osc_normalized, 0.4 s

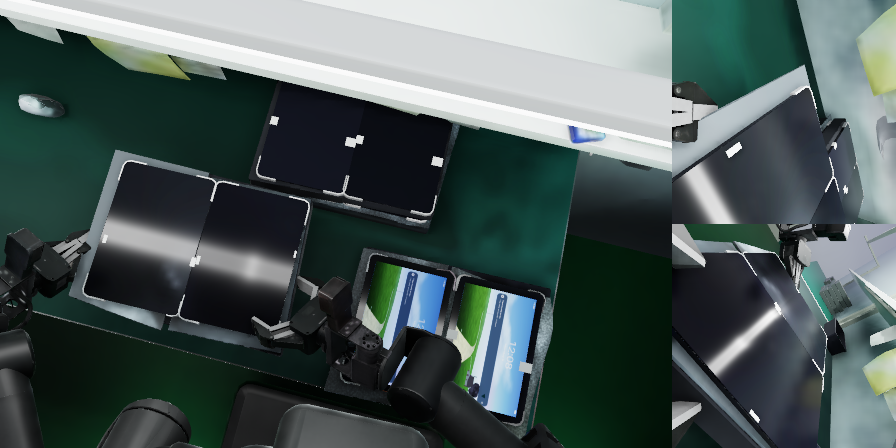R 274 174 154, 30 89 -35, 80 -44 -41, 107. L 296 512 144, 76 -33 -56, -43 -90 -5, 0. Camera 137 24 1300, 24 6 -97, 25 -97 0

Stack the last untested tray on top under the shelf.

[0.432, -0.424, 0.154, 0.006, -0.008, -0.001, -1.00, 0.426, -0.418, 0.154, 0.012, -0.139, -0.177, 1.00]
